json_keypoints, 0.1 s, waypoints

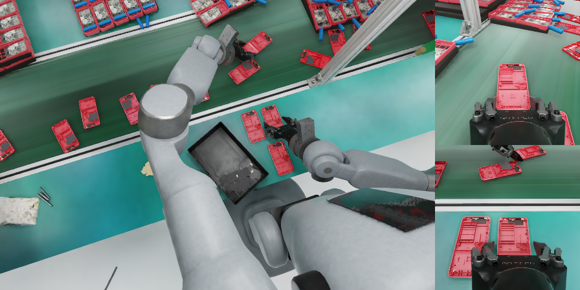R 350 -78 13, 64 1 -77, 0 -100 -1, 73. L 664 -95 9, 31 -70 -64, -92 -40 1, 61. Camera 179 201 805, 18 -6 -98, -30 -95 0
{"right": {"points": [273.3, -78.9, 104.7, 350.2, -31.6, 12.9, 350.2, -124.8, 12.2]}, "left": {"points": [627.6, -10.9, 85.5, 627.2, -111.8, 8.9, 701.4, -79.1, 8.4]}}

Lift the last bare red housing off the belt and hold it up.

{"right": {"points": [273.6, -79.4, 105.1, 349.9, -31.6, 13.1, 350.4, -124.4, 12.1]}, "left": {"points": [625.8, -11.8, 86.5, 631.9, -110.1, 9.4, 695.9, -80.9, 9.3]}}
